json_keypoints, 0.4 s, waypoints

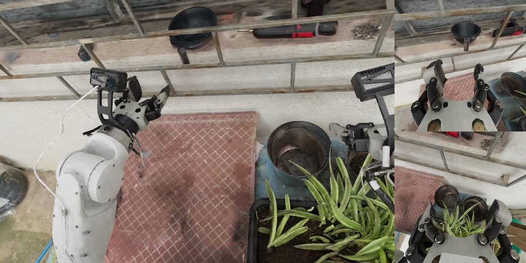R 457 -340 355, 79 22 -57, 28 -96 2, 120. L 530 92 371, 96 -21 -20, -21 -98 -1, 68. Camera 151 -202 872, 45 29 -85, 14 -96 -25
{"right": {"points": [361.8, -366.4, 423.8, 437.0, -273.1, 353.4, 476.3, -407.7, 356.7]}, "left": {"points": [415.2, 117.1, 395.9, 520.7, 49.3, 371.2, 539.4, 135.0, 371.7]}}

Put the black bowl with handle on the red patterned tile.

{"left": {"points": [455.2, 82.1, 400.3, 561.9, 16.8, 379.2, 579.4, 97.0, 379.2]}}
